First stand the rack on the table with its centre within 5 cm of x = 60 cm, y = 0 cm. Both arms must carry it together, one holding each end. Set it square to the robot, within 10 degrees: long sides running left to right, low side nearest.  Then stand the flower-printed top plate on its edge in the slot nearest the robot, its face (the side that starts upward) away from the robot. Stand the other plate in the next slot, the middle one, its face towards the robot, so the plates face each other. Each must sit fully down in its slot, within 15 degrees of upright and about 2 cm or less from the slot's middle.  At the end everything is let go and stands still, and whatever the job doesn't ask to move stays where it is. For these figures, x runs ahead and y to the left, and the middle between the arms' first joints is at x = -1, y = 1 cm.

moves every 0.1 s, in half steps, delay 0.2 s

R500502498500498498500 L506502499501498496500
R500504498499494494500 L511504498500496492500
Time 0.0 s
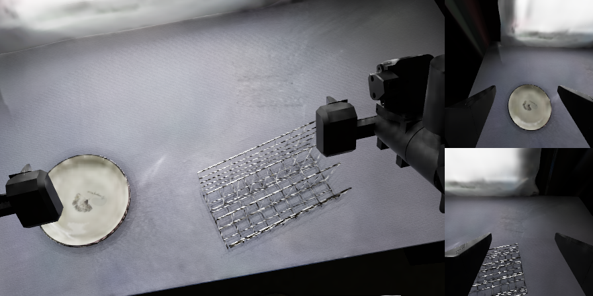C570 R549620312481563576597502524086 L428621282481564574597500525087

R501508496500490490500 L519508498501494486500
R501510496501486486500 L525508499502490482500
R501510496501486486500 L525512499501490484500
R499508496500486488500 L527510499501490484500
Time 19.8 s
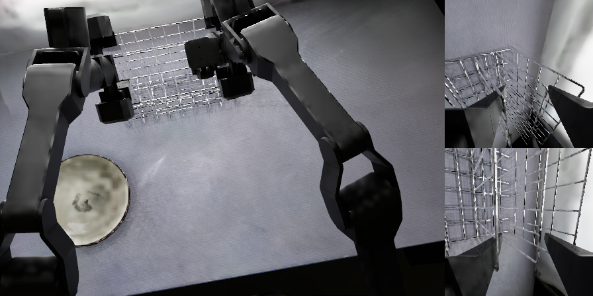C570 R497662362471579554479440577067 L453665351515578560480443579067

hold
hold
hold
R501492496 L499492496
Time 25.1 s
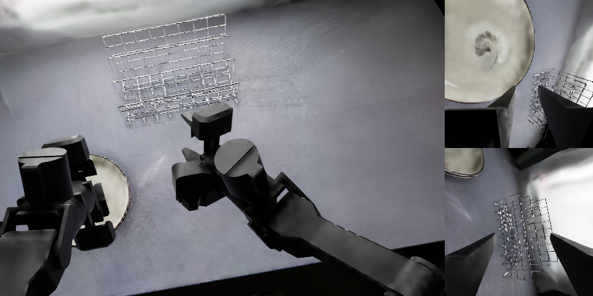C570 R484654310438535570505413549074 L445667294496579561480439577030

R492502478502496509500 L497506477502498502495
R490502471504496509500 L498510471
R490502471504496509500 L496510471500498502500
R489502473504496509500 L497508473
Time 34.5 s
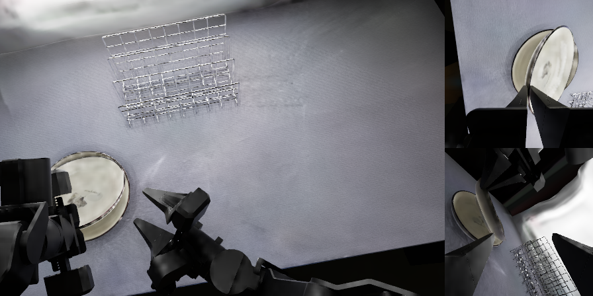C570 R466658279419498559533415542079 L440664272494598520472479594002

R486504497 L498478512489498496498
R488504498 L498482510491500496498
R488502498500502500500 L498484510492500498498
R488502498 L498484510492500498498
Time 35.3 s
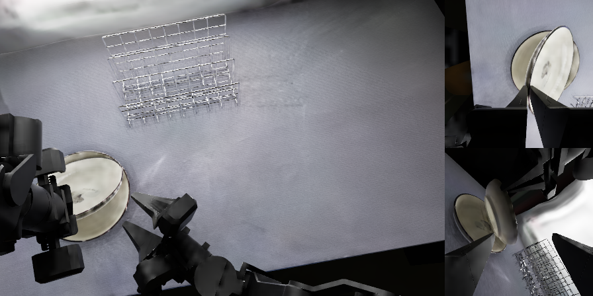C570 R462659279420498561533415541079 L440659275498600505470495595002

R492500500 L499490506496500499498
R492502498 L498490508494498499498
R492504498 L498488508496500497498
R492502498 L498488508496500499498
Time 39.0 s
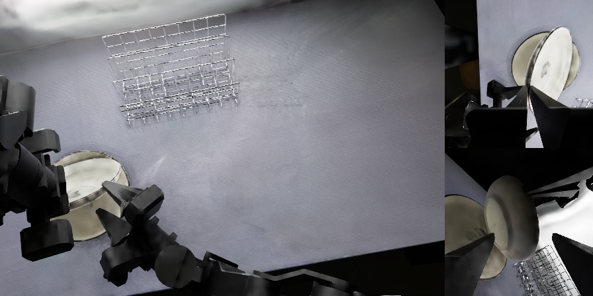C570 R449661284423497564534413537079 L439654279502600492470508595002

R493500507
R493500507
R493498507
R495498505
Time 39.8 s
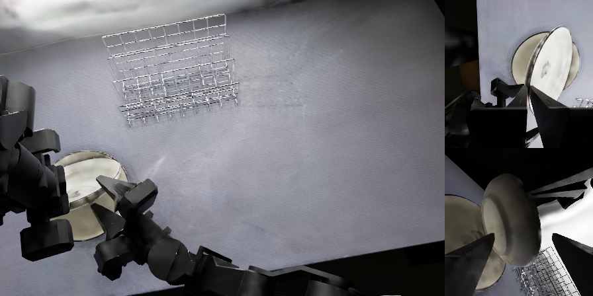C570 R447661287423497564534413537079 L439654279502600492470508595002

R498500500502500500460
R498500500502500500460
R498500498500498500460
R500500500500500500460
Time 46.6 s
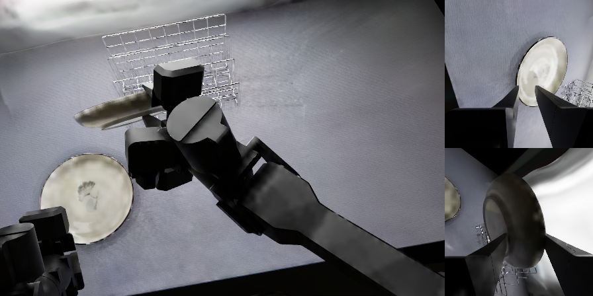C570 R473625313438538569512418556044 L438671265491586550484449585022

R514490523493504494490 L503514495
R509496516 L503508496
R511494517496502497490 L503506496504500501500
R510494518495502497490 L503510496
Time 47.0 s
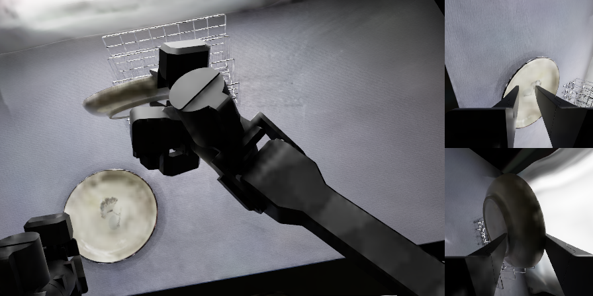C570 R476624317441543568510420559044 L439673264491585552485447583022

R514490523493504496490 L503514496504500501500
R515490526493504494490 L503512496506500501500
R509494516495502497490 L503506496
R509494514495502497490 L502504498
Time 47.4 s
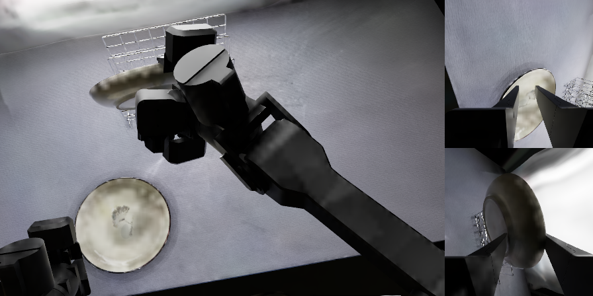C570 R479622322444548568510422562044 L439676263491583555486444582022

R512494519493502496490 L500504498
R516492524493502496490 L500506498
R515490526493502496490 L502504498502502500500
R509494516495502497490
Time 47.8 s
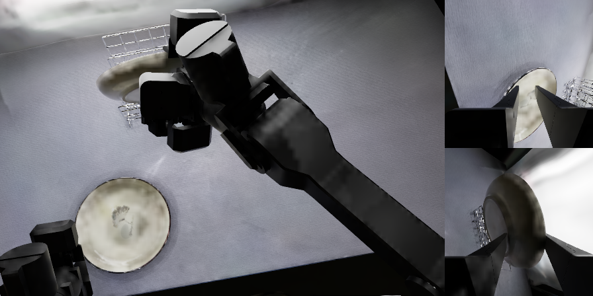C570 R481621326446552566509425566044 L440676263490582556486443581022

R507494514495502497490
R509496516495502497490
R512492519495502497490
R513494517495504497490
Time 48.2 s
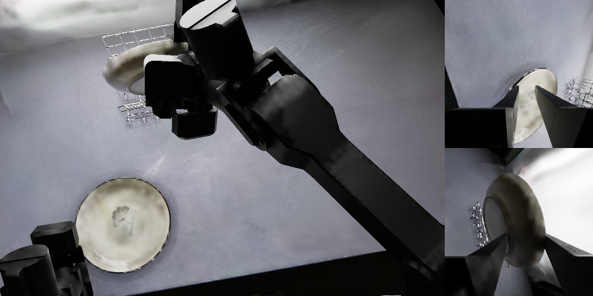C570 R483620329448556565508428569044 L440677263490582557486443581022

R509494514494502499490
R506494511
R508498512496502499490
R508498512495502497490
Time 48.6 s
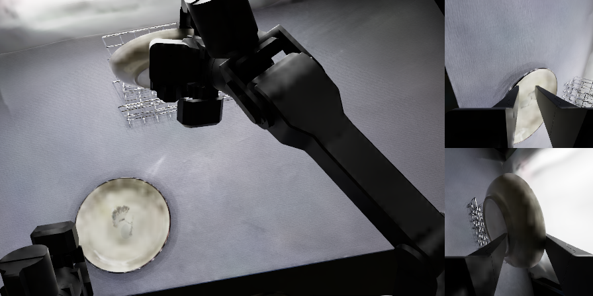C570 R485619332449558564508430571044 L440677263490582557486443581022

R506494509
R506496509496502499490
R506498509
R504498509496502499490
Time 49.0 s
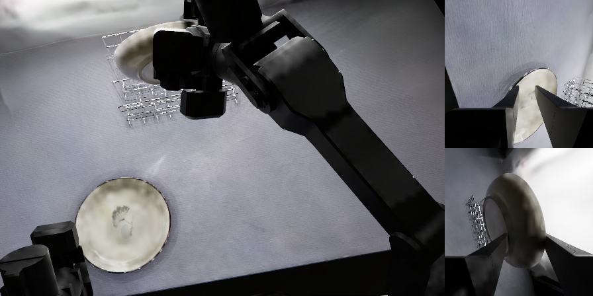C570 R486618334451561563508432573044 L440677263490582557486443581022

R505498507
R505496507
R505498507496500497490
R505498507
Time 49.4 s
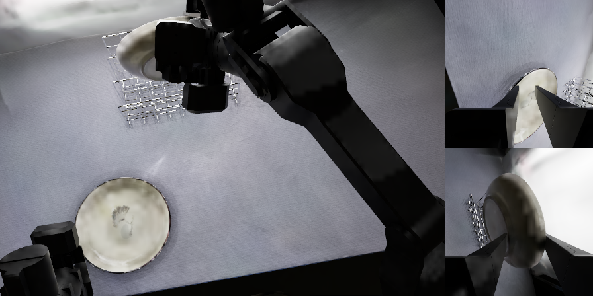C570 R487617336452562562509433574044 L440677263490582557486443581022

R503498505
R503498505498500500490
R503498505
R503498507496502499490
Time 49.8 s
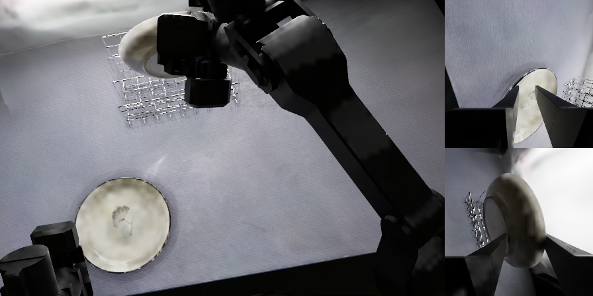C570 R488617337453564561508434575044 L440677263490582557486443581022

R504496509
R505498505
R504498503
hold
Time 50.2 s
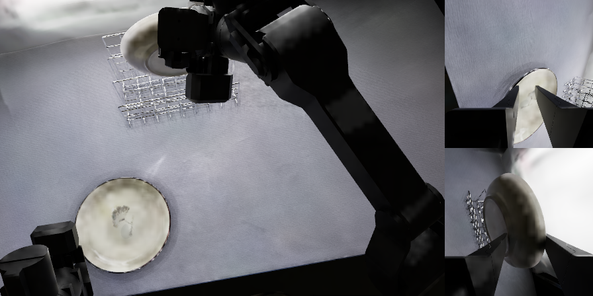C570 R489616339453565560508435576044 L440677263490582557486443581022

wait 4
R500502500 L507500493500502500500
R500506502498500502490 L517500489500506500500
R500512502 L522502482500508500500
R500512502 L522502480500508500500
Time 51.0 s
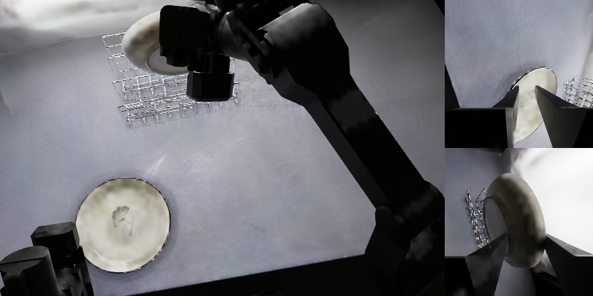C570 R489617339453565560508436576044 L441676262491582557488442581022

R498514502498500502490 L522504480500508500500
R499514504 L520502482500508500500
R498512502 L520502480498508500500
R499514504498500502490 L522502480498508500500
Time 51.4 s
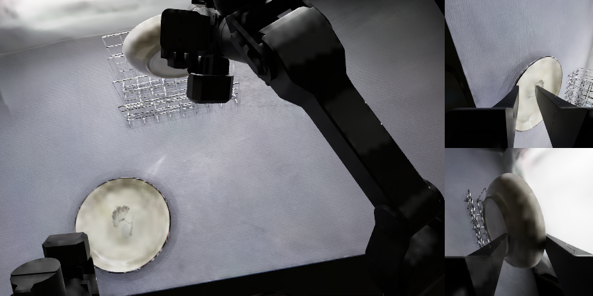C570 R488620339453565559509437577044 L445677258495581558493442581022

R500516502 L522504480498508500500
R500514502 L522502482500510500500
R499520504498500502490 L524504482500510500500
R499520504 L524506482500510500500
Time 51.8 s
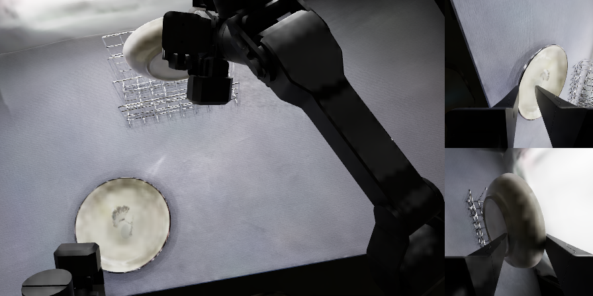C570 R489623340452566558510438578044 L450677255499582557498443582022

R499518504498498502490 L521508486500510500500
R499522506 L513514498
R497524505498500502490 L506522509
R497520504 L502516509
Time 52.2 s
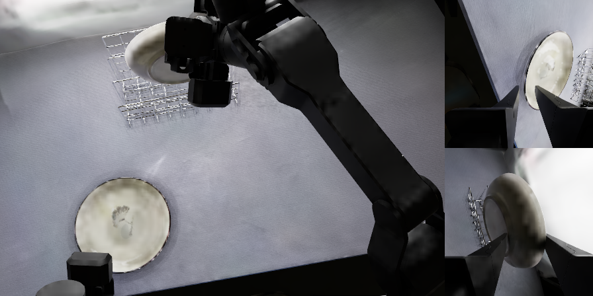C570 R488626340451566557510439579044 L454678252502582557503443582022

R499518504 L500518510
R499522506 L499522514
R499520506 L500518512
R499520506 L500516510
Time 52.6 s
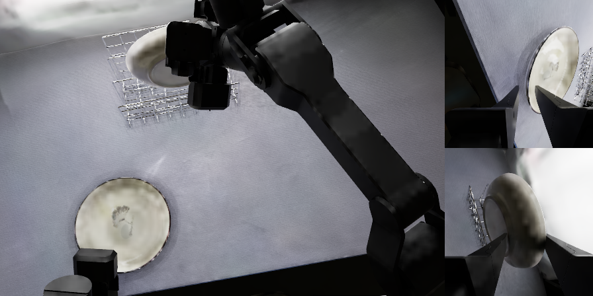C570 R488631341451566557510440579044 L454682255502582558503442582022

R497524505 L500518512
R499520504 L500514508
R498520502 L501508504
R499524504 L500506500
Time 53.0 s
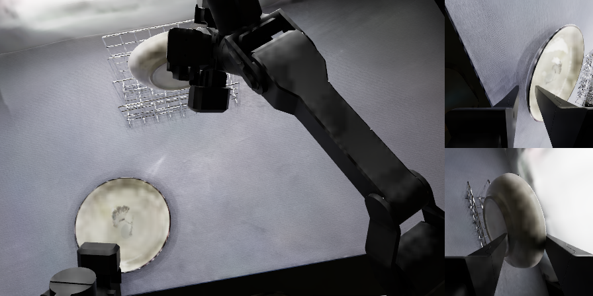C570 R488635342451566556511440579044 L454685257502582558503442581022

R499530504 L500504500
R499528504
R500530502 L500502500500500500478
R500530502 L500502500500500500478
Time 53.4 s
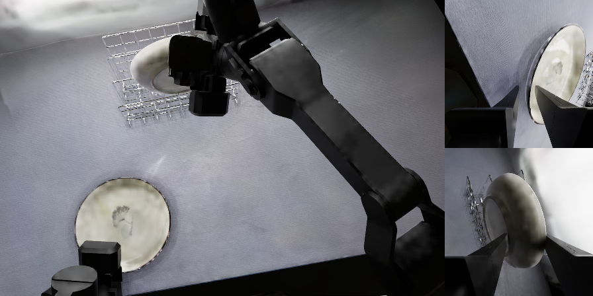C570 R488640343451566557511440579044 L454685257502582558503442582022

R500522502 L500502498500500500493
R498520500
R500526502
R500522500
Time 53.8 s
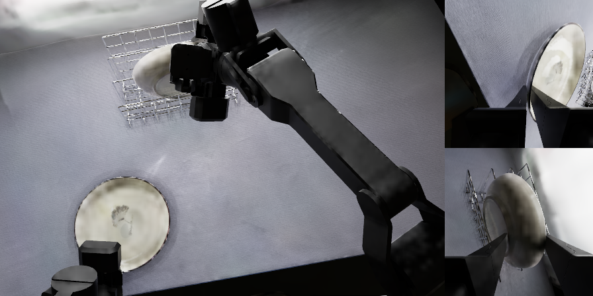C570 R488644343451566557511440579044 L454685257502581558503442581003

R500520500
R500520500
R500520500
R500516498502500500490
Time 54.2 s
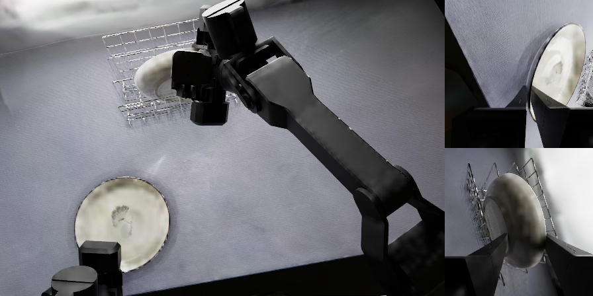C570 R487649343451566557511440579044 L454685257502581558503442581003

R500512500 L500496500
R500506500 L500490500
L500482500
L500480502
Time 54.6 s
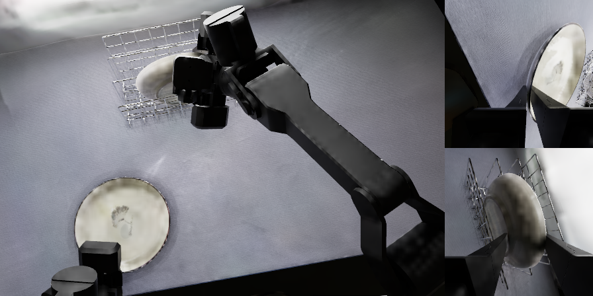C570 R488651343450565557511439579044 L454685257502582557503443582003

L499478504
L499484504
L501482504
L501482504
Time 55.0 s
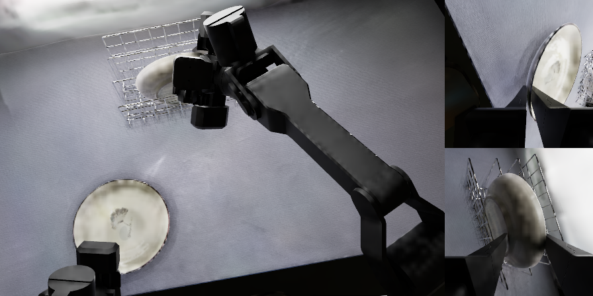C570 R487651343451565557511439579043 L454682256502583556503444583003

L501480504
L501482506
L501484506
L499484504
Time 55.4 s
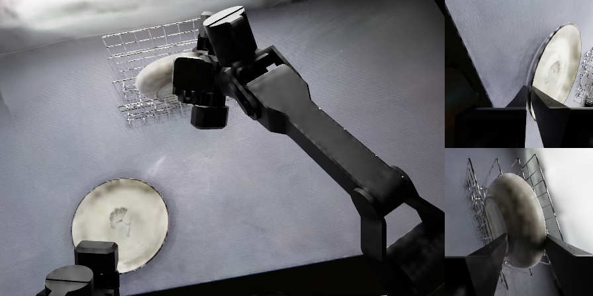C570 R487651343451565557511439579043 L454680256502583556503444583003

L499484504
L499484506
L501484504
L499484504
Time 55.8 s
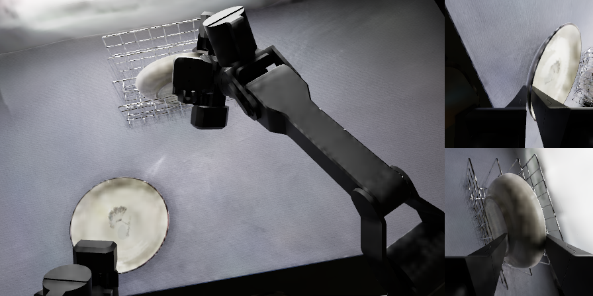C570 R487651343451565557511439579043 L454678256502583556503444583003

L499484504
L499486506
L501486506
L501484504
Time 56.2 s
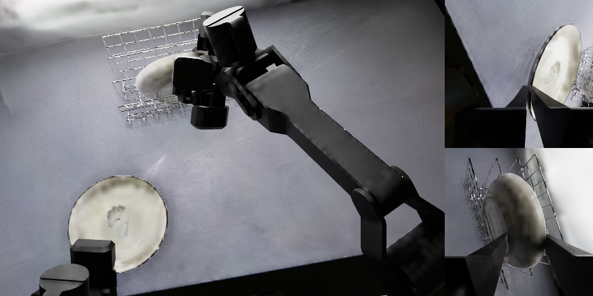C570 R487651343451565557511439579043 L454677256502583556503444583003

L501484504
L499490504
L499490506
L499492504
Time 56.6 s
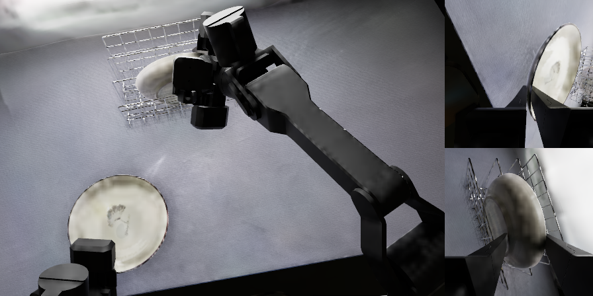C570 R487651343451565557511439579043 L454675257502583556504444583003

L501494504
L499494504
L499494504
L499496504
hold
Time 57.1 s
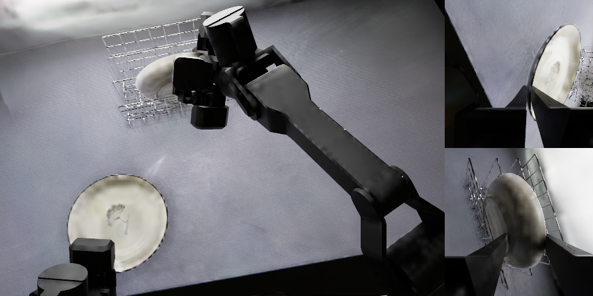C570 R487651343451565557511439579043 L454675257502582557503443582003

hold
hold
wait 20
R500500500500500500523 L503492507501506504498
R500502502500500500523 L503486513504512509498
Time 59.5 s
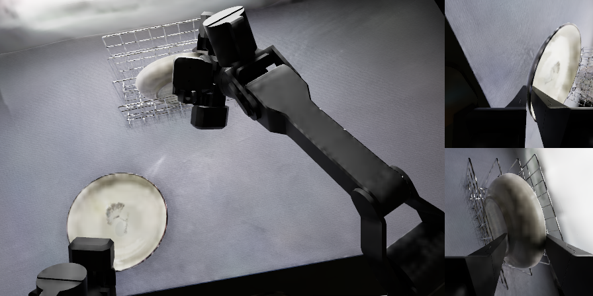C570 R487651343451565557511439579043 L454675257502582557503443582003

R500498502500500500522 L502482519504514511498
L500480520506514511498
L502478521506516511498
L500482518504514509498
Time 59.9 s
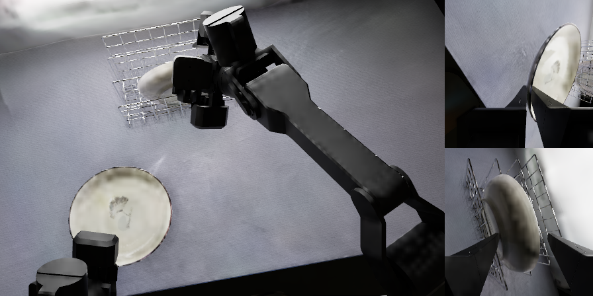C570 R487651343451565557511439579066 L455671260502580559514441579003

R505498497 L502484519504514509498
R507494493 L502482521504514511498
R506492491 L502478521505516513498
R506492493 L501478523506516511498
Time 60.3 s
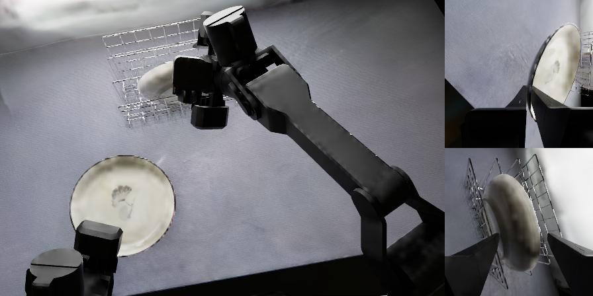C570 R488651343451565557511439579066 L455668264503578562526440575003

R510488490 L502480521506516511498
R513484486 L502480521506514511498
R513482484 L501480523505514513498
R513486484 L502480521505516513498
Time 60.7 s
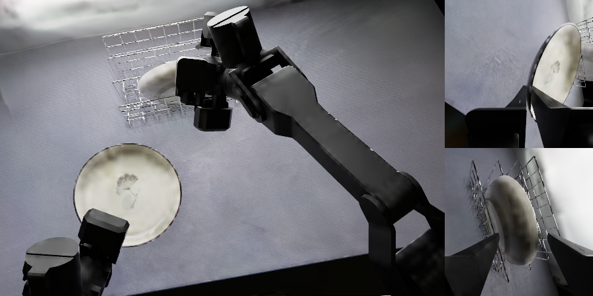C570 R490648341451565557511439579066 L455663269504576565539439569003

R513486486 L502480521506516511498
R513486486500500502500 L504480521506516511498
R515486487499502504500 L502480521505514513498
R515484487 L502478521507514514498
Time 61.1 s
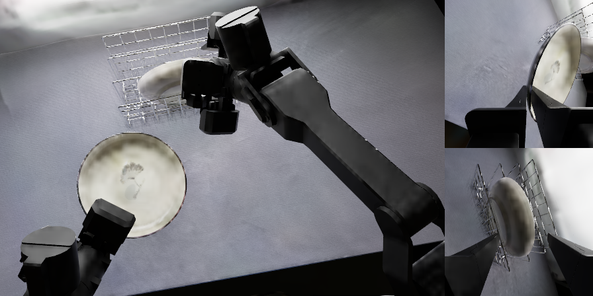C570 R492645338450565558511439579066 L456660273505574567551440562003

R517488489496506507500 L502480521505514513498
R518492491496508511500 L501480523505514513498
R520494494495510515500 L501480523505514513498
R518494493497510514500 L502480521505514513498
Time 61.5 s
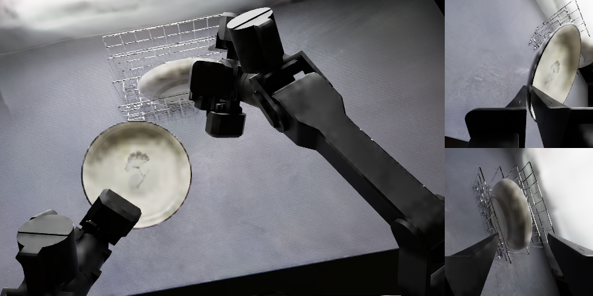C570 R496643336450564558517441579066 L456655277505571570562443553003

R520494494497510514500 L502480521505514513498
R520494494495510515500 L502480521507514514498
R522494494494510517500 L502480521507514514498
R520494494495510515500 L502480521505512513498
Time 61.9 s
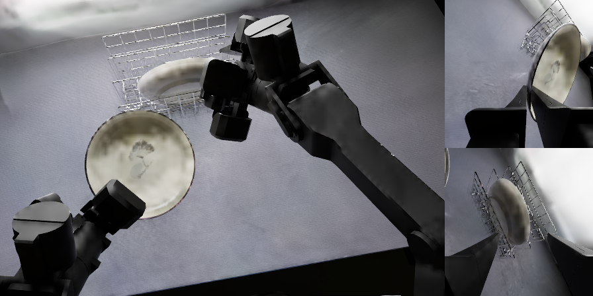C570 R500642335448560561528445579066 L457651282506569572572447544003

R522496494495510515500 L502478521505512513498
R521494496495510515500 L502478521505514513498
R521494496495510515500 L502478521507514516498
R518494493497510516500 L504480521507514514498
